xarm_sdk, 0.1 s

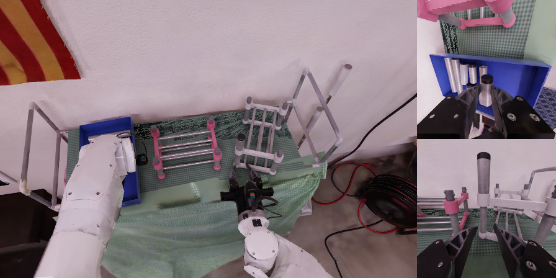R 569 -24 48, 96 -7 -25, -7 -100 1, 39. L 622 341 74, 33 19 -92, -94 -5 -35, 21. Camera 264 126 813, 49 -8 -87, -16 -99 0
right.set_servo_cartesian([569.5, -23.8, 47.9, 178.7, -75.2, -2.6])
right.set_gripper_position(379)
left.set_servo_cartesian([621.9, 341.3, 73.7, -159.2, 9.4, -83.2])
left.set_gripper_position(207)

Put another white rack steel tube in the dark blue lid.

right.set_servo_cartesian([570.7, -23.9, 49.1, 179.3, -75.3, -3.2])
right.set_gripper_position(385)
left.set_servo_cartesian([620.6, 341.0, 70.6, -159.4, 9.3, -83.2])
left.set_gripper_position(0)
